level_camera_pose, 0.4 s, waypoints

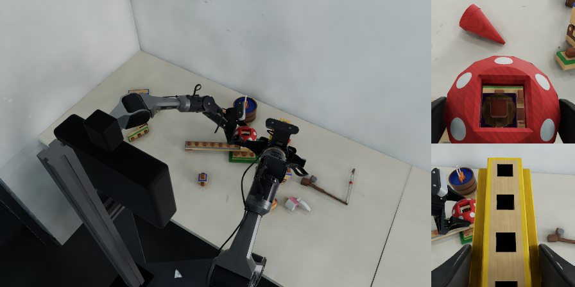R 166 805 605, 20 64 74, 93 12 -35, 52. L 100 1065 862, 67 74 -3, -7 2 -100, 86. Camera 1176, -1 79 61, 100 1 0
R542701401520564574593512465052 L525766466567574497493502400086

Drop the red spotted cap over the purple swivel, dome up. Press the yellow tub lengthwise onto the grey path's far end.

R542701401520564574593512465011 L525767466567574498495502400045
